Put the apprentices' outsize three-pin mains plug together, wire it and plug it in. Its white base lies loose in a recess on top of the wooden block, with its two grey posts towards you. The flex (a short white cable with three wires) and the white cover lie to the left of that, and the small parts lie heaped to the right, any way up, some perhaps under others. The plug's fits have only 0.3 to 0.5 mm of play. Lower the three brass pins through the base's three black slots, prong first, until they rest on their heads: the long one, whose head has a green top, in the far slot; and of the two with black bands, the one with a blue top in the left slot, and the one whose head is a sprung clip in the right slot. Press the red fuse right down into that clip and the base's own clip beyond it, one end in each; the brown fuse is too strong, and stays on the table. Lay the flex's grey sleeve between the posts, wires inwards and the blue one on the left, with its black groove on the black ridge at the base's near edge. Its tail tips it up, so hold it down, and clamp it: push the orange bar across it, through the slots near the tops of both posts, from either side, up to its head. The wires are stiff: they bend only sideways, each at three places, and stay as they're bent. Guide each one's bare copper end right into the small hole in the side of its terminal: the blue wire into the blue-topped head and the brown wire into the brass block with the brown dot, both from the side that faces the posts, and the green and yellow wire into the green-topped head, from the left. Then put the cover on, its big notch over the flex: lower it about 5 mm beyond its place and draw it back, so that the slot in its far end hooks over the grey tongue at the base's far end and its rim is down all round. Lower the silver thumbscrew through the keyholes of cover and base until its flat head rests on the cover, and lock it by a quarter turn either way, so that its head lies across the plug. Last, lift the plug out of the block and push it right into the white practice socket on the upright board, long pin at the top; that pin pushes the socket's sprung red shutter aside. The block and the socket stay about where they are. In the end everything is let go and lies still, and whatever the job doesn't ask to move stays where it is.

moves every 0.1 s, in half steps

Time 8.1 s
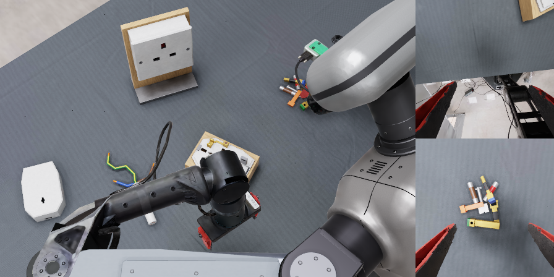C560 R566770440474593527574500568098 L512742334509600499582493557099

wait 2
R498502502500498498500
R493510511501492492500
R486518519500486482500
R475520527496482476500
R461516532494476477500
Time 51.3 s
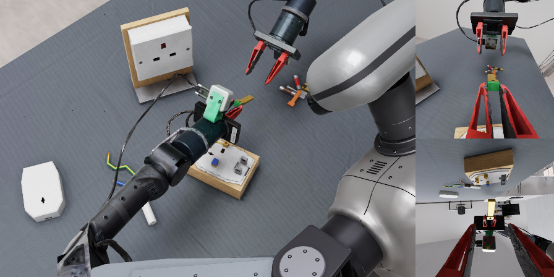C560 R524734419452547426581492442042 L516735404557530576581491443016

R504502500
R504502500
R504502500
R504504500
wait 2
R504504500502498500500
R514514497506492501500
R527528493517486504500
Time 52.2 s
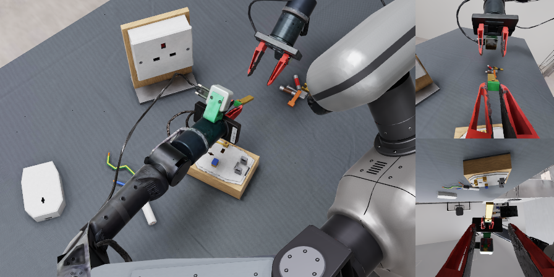C560 R526736418454550427583495445042 L516735404557530576581491443016

R541546488525478508500
R553558487531470509500
R563568490535466509500
R570574495539460510500
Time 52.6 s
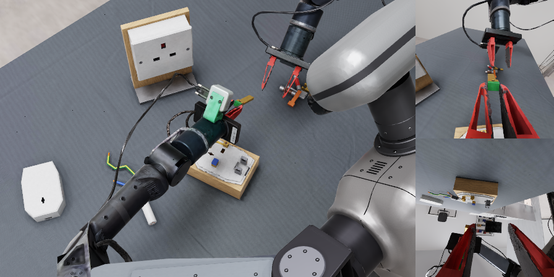C560 R536747417466565432593513466042 L516735404557530576581491443016

R577580502543456510500
R577580510547454511500
R576578517549452511500
R573574525549450509500
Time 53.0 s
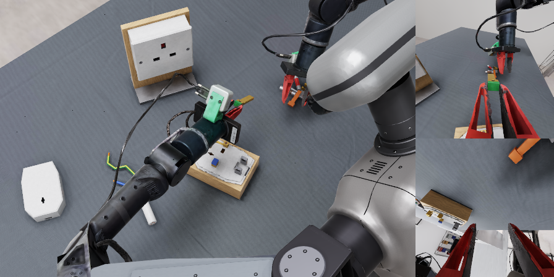C560 R550763421480584450596526507042 L516735404557530576581491443016

R570566533549450509500
R562558538549450509500
R556548543549454507500
R547538544547456505500
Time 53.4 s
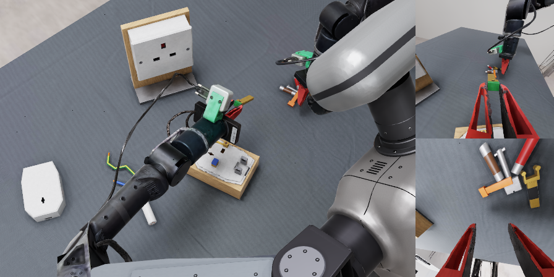C560 R561774430487597479585522548042 L516735404557530576581491443016

R538528542543460506500
R530520541539464504500
R528512537534470503500
R521506532530474503500
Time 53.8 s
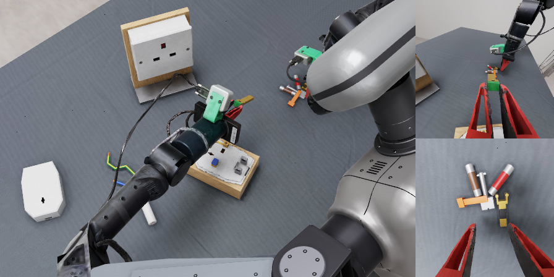C560 R566777439485599503569508572042 L516735404557530576581491443016

R516502524524480504500
R512500517518486500500
R509500507510492499500
R504502500
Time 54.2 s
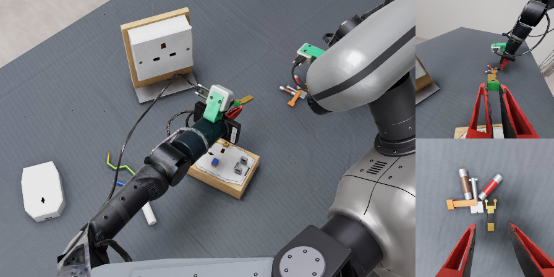C560 R568776443484598513563500578042 L516735404557530576581491443016

R504502496
R504502498
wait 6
L500502500498500500490
L498508502492500505490
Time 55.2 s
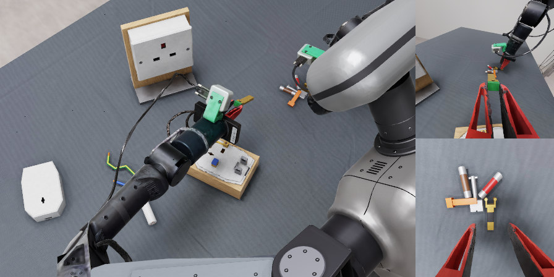C560 R568777443484598513562500578042 L516736404557531576582491443016

L496518504483502510490
L497520506475502515490
L493524507470500517490
L488524503466500521490
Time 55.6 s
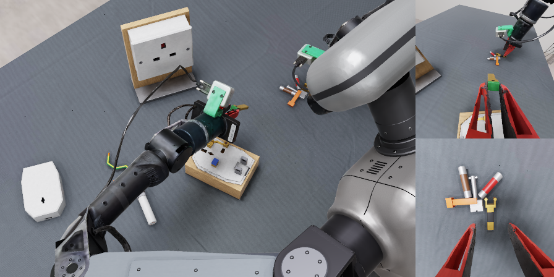C560 R568777443484598513562500578042 L514741404552551568583489444016

L484524498460500526490
L477520492459500528490
L472512485461498530490
L468506479461498532490
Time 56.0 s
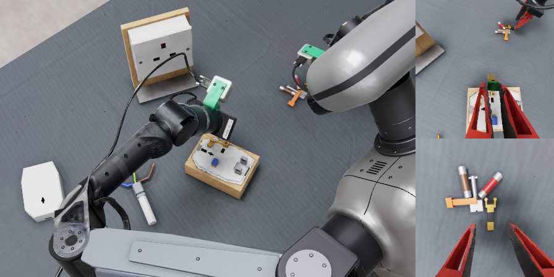C560 R568777443484598513562500578042 L508746401538578550585491449016

L465498473463498532490
L463490474467496531490
L465484473471496529490
L468482477474496525490
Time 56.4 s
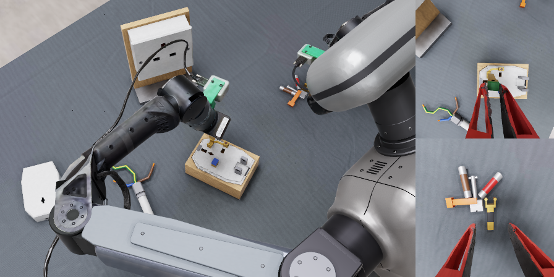C560 R568777443484598513562500578042 L500744395519593531588498453016

L476484482482498520490
L485490489489500511490
L495496494494500505490
hold
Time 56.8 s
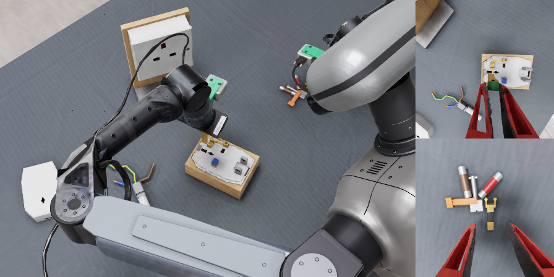C560 R568777443484598513562500578042 L497742393512596524588501453016

hold
hold
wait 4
L500508500
L500514500
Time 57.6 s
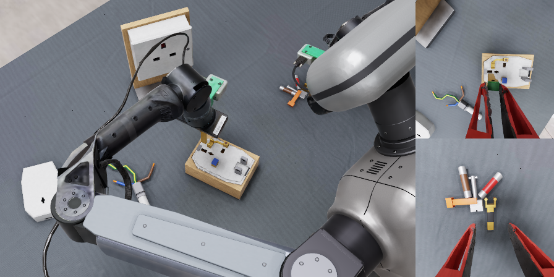C560 R568777443484598513562500578042 L497742393512596524588501453016

L500516500
L502520500
L502518500
L502518500
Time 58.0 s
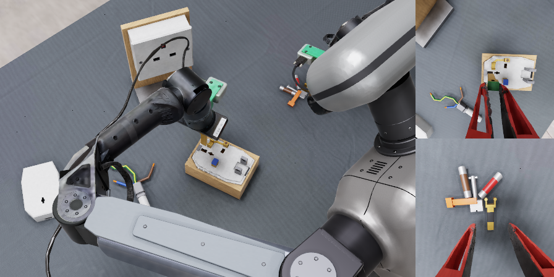C560 R568777443484598513562500578042 L497745393512596524589501454016

L502516500
L502516500
L502514500
L502514500
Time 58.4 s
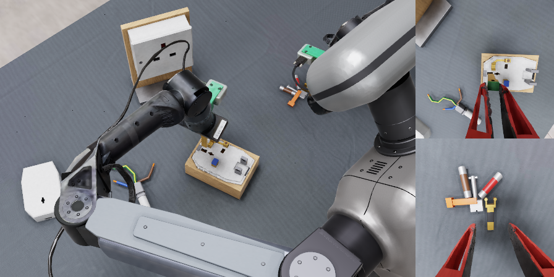C560 R568777443484598513562500578042 L497747393512596524589501454016

L500512500
L502512500
L500512500502500500490
L502510500
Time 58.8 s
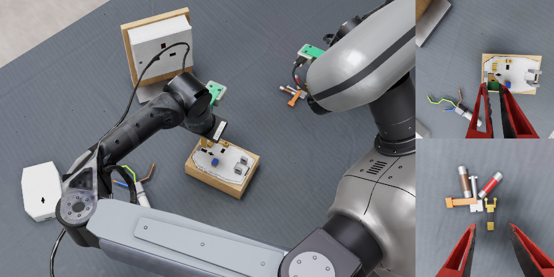C560 R568777443484598513562500578042 L497749393511596524589501454016

L502510498
L500508498
L500508498
L502508498
